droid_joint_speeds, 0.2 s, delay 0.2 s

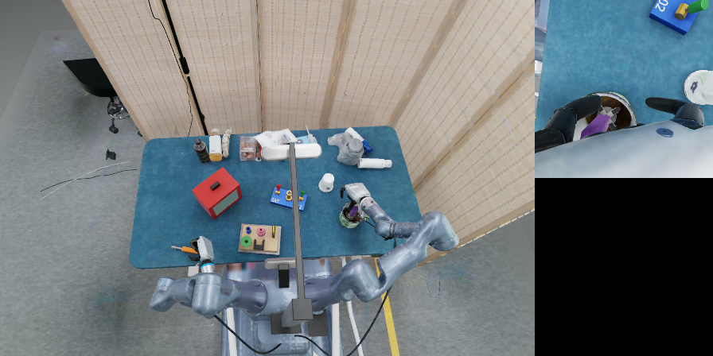R joints 36 -46 14 -111 -47 33 -19, 386 -299 150, -10 38 -92, 99 16 -4, 48, tips -4 89 127, -15 128 148, -20 78 90, -37 79 82, -54 81 72. L joints -8 -104 11 -94 64 106 110, 235 389 45, 17 70 -70, 97 -23 0, 59, tips 3 86 134, 19 133 152, 19 79 82, 36 83 73, 54 83 67. Camera -119 46 1397, 46 -1 -89, -4 -100 -2

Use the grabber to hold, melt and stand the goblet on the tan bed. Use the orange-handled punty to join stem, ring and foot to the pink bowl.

[-0.05, 0.08, -0.07, -0.14, 0.04, 0.15, -0.11, 0.58, 0.000, 0.000, 0.000, 0.000, 0.000, 0.000, 0.000, 0.000, 0.000, 0.000, 0.000, 0.000, 0.000, 0.000, 0.000, 0.00, 0.00, 0.00, 0.00, 0.00, 0.00, 0.00, 0.46, 0.000, 0.000, 0.000, 0.000, 0.000, 0.000, 0.000, 0.000, 0.000, 0.000, 0.000, 0.000, 0.000, 0.000, 0.000]
